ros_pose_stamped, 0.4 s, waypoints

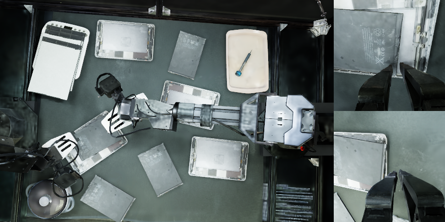R 39 93 54, -2 32 -95, 58 -77 -27, 2. L -46 266 19, 11 -15 -98, -55 81 -18, 10. Camera 6 -12 840, 7 -6 -100, 0 -100 6
right_pose: {position: {x: 0.0390, y: 0.0926, z: 0.0539}, orientation: {x: -0.939, y: -0.304, z: -0.038, w: 0.156}}
right_gripper: {position: 0.0016}
left_pose: {position: {x: -0.0461, y: 0.2664, z: 0.0193}, orientation: {x: -0.294, y: 0.952, z: -0.086, w: 0.029}}
left_gripper: {position: 0.0099}

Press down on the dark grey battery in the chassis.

right_pose: {position: {x: 0.0254, y: 0.1044, z: 0.0446}, orientation: {x: -0.941, y: -0.303, z: -0.013, w: 0.151}}
right_gripper: {position: 0.0125}
left_pose: {position: {x: -0.0521, y: 0.2667, z: 0.0330}, orientation: {x: -0.296, y: 0.952, z: -0.079, w: 0.020}}
left_gripper: {position: 0.0088}
